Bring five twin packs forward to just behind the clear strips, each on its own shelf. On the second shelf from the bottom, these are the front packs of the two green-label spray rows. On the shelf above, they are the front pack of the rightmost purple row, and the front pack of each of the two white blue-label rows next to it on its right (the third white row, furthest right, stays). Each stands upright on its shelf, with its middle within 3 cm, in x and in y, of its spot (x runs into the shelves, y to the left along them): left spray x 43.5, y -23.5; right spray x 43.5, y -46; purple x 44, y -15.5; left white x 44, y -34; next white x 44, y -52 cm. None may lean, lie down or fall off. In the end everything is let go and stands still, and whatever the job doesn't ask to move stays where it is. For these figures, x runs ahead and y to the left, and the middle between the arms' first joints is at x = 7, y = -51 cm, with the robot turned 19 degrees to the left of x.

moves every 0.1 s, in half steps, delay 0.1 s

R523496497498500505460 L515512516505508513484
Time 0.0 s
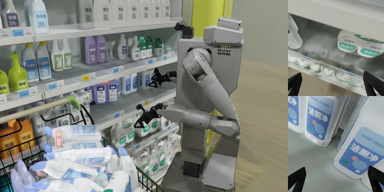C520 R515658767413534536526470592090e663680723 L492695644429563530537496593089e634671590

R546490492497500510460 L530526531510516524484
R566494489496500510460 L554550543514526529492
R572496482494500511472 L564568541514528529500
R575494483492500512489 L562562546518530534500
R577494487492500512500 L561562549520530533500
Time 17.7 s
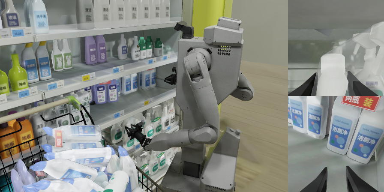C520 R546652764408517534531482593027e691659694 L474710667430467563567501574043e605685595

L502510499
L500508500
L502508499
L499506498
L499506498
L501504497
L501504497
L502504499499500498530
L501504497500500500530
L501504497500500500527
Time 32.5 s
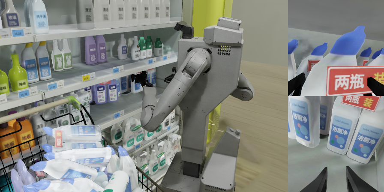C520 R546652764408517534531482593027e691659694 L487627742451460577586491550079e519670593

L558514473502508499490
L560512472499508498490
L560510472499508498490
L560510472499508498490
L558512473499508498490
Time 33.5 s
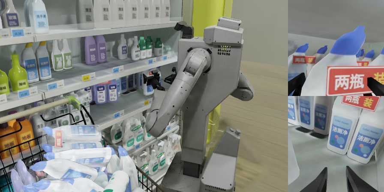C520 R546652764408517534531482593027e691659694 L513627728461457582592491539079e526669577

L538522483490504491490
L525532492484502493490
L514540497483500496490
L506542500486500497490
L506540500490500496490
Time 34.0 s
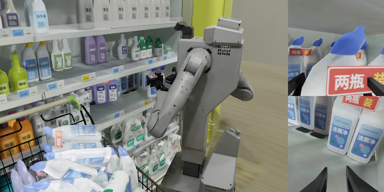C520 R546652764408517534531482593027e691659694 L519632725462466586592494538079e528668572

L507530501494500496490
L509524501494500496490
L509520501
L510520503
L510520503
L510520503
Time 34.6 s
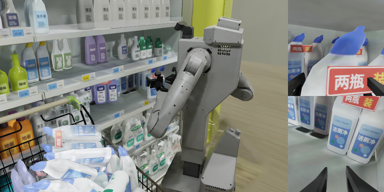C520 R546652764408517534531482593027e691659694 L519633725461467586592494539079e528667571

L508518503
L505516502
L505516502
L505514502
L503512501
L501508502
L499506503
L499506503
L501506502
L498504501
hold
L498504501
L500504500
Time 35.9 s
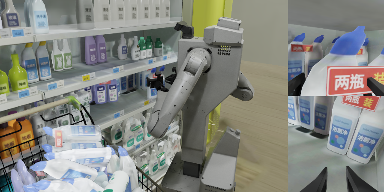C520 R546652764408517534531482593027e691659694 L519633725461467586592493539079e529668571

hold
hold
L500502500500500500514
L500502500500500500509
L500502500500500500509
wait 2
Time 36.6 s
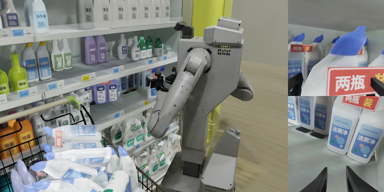C520 R546652764408517534531482593027e691659694 L519633725461467586592493539087e529667570

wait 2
L510500477500504500500
L521500455500508500500
L525506434493512499500
L508514449488506498500
L507512448486508497500
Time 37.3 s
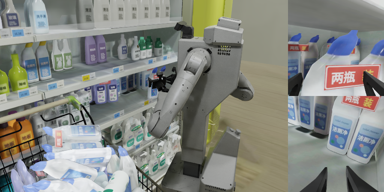C520 R546652764408517534531482593027e691659694 L524633716467470589594494532087e529662562

L507506465490506497500
L474500463493492499500
L435506461493478499500
L403506457493486499500
L383504456494498502500
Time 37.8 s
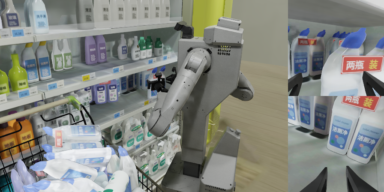C520 R546652764408517534531482593027e691659694 L519634710463475590593491536087e528654552

L365506448495502504500
L356502448496500506500
L364502451
L365502453497500503500
L365500453497502503500
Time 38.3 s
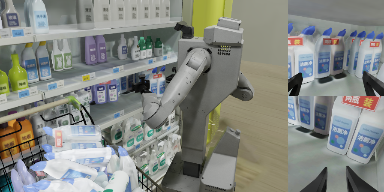C520 R546652764408517534531482593027e691659694 L487635699468477592595492532087e522637542

L364498451
L361496450500500504500
L364498451
L364498451499500503500
L364496451497500503500
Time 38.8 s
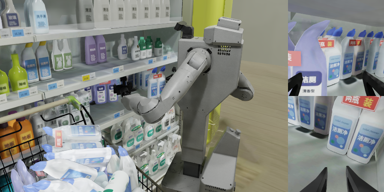C520 R546652764408517534531482593027e691659694 L457636688472477593596494527087e517631541

L365496453497500503500
L366494455499500503500
L392496466
L418496477501500502500
L459496488
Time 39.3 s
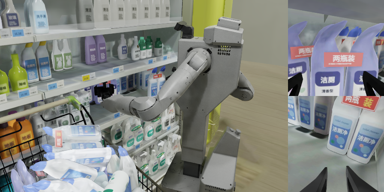C520 R546652764408517534531482593027e691659694 L429635678474477594597497525087e513630544

L481496497
L492496497
L495496498
L497498499
L495498498
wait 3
L495494519506500500500
L490490539513500501500
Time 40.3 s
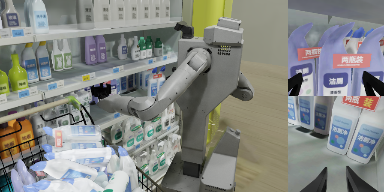C520 R546652764408517534531482593027e691659694 L427635678475477594597496525087e511632548

L485484560519500503500
L484480569521502504500
L486482562517502504500
L487486553512500502500
L488490546507500501500
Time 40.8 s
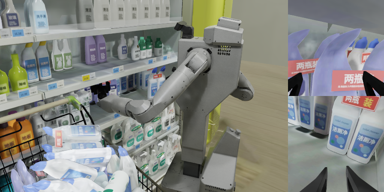C520 R546652764408517534531482593027e691659694 L424632693476464590597494524087e506640560

L488494541
L488494535
L489494532
L495498519501500502460
L500500511500500500460
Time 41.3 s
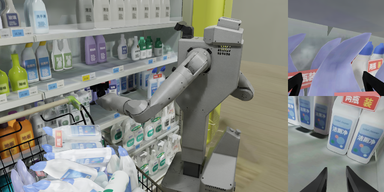C520 R546652764408517534531482593027e691659694 L421630699476461589597495524074e504643567

L498500501498500501460
L497500499498498501460
L498502501500498500460
L498502501500500500460
L500486500506502498490
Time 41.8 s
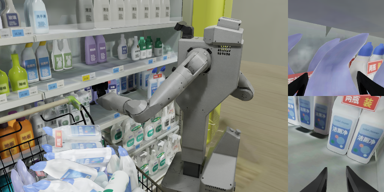C520 R546652764408517534531482593027e691659694 L421630700476461589597495524070e503643568

L499472496512502497490
L497468499511502496490
L497464499507500497490
L498470501
L500472500
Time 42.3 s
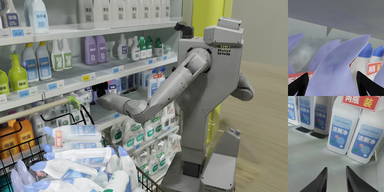C520 R546652764408517534531482593027e691659694 L421629700475461589597492523069e503643568

L500474500505500502490
L499474498505500502490
L500472500505502502490
L500472500505502502490
L499474498505500502490
L499478496505500502490
L499478498
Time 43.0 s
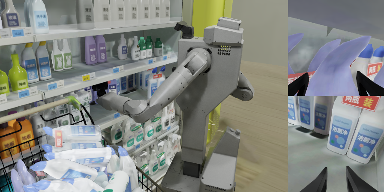C520 R546652764408517534531482593027e691659694 L421629700475461589597491523069e503643568

L499480498
L497482497
L497486497
L497490497
L497492497
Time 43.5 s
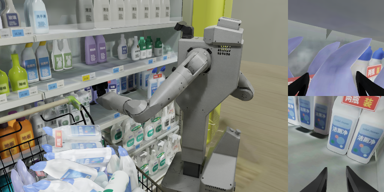C520 R546652764408517534531482593027e691659694 L421628700476460588597491523068e503643568

L497496499
hold
L497498486500492500490
L493498473500486500490
L492500454501476502490
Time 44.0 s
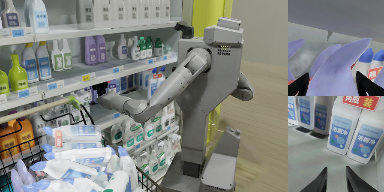C520 R546652764408517534531482593027e691659694 L420626699472459586596491527068e504642566

L487508436498470501490
L486512428497466499490
L491512430498466501490
L494508431499466503490
L494504431499468503490
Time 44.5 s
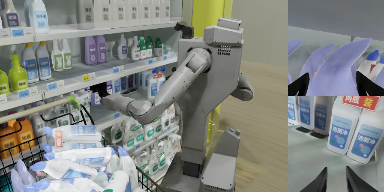C520 R546652764408517534531482593027e691659694 L416626683449459576585491552068e509640556

L495504433499468503490
L496502435497468503490
L498508447497474503490
L500512457497480503490
L503520480495490504490
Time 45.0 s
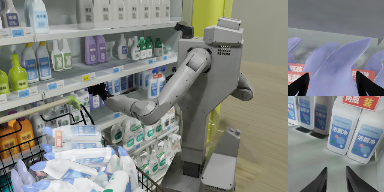C520 R546652764408517534531482593027e691659694 L412628668430460559567489573068e514637549

L508528499493498503490
L511532506488502503490
L508542503485500500490
L506540504487500499490
L507540506488500498490
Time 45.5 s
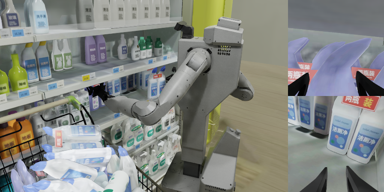C520 R546652764408517534531482593027e691659694 L412628666428460557565491576067e515637548

L506540504488500498490
L507540506488500498490
L507538506488500498490
L507540506488500498490
L503538503490500497490
L503532503492502497490
L501522502493500499490
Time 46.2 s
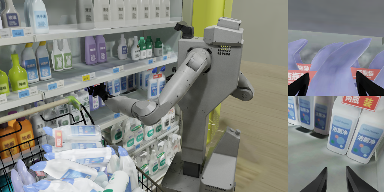C520 R546652764408517534531482593027e691659694 L412628666429459557565493576067e515637548

L501520502495500498490
L500518500
L500516500
L500514500
L500516500497500497521
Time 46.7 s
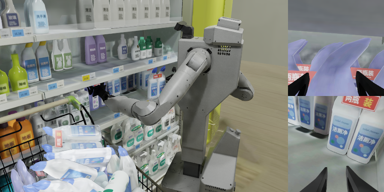C520 R546652764408517534531482593027e691659694 L412628666429459557565493576067e515637548

L500516500497500497521
L501514502497500499520
L502494499
L500486500
L499490498
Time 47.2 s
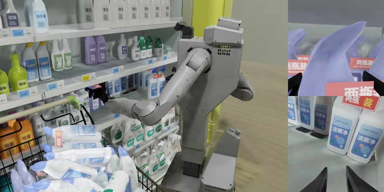C520 R546652764408517534531482593027e691659694 L413633667428463559565496576087e516637547

L500492500
L519496484
L539498469
L558506455495502493500
L561522448488500486500
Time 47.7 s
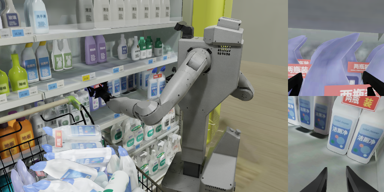C520 R546652764408517534531482593027e691659694 L419631663428462559565494576087e518634543

L561518486487502488500
L558510526490504491500
L565506577495508493500
L580500608499512496500
L582498618499512496500
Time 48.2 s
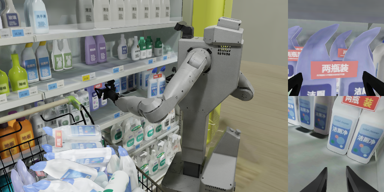C520 R546652764408517534531482593027e691659694 L433634669427473564567496574087e521631539

L581496616499510496500
L567492620499510498500
L554492625499512498500
L520492630501512497500
L492488626502512499500
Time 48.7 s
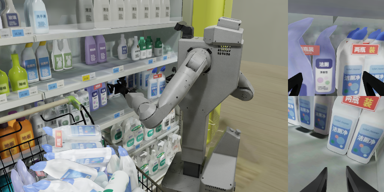C520 R546652764408517534531482593027e691659694 L447635694432477570572495569087e517643552

L483492580
L480490558
L474494549500504500500
L477502533
L491498516
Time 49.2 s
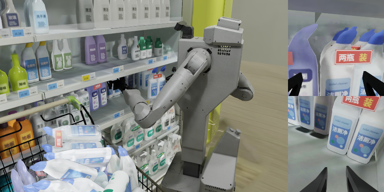C520 R546652764408517534531482593027e691659694 L442634711435477573575495565087e510651567

L502494506
hold
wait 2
L487498520506498504500
L473494541512498508500
L465492557514498507500
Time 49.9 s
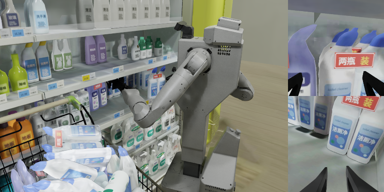C520 R546652764408517534531482593027e691659694 L439633715435473571575495566087e509652573

L468490565513500506500
L468490554509498505500
L468494543
L473494535
L475496529
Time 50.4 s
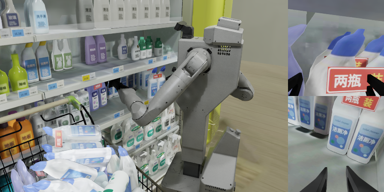C520 R546652764408517534531482593027e691659694 L432632727436467569575493566087e506656587

L483496517501500502460
L494498507501500502460
L498498501500498500460
L498498501500500500460
L497498499502500499460
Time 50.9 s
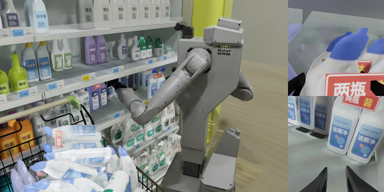C520 R546652764408517534531482593027e691659694 L430632729437467570575494565079e504656590

L498496501
L498482501507500501490
L498470501514502503490
L501466502512502502490
L501462502509502501490
L502466499506500500490
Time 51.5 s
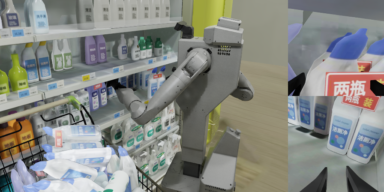C520 R546652764408517534531482593027e691659694 L430632729437465570576493565079e504657590

L502468499507500501490
L502468499507502501490
L502468499507502501490
L502468499509502501490
L502468499507502501490
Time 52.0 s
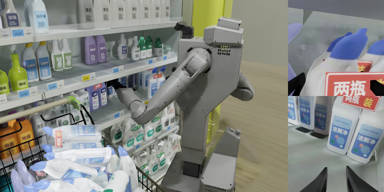C520 R546652764408517534531482593027e691659694 L429632729436466569575492565079e504657590

L504470499508500503490
L504472499506500504490
L502476499506500504490
L512476493506502504490
L523478487
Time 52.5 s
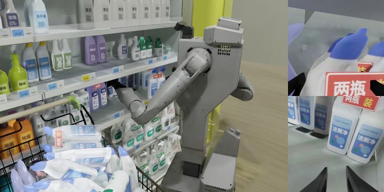C520 R546652764408517534531482593027e691659694 L429631729436466569575490565079e505657590

L542486475
L554494468
L562502462
L561506458
L555506454
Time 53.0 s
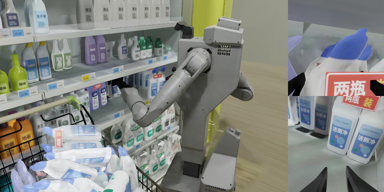C520 R546652764408517534531482593027e691659694 L442628722438463569577489563079e509657581

L555506454
L558506455
L560506457500500504490
L559508459502500506490
L557508460502500506490
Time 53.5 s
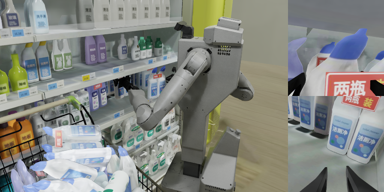C520 R546652764408517534531482593027e691659694 L456628712438461568577490564079e514656569

L553508461501498504490
L552508462502500506490
L552506462
L550508463
L552508464
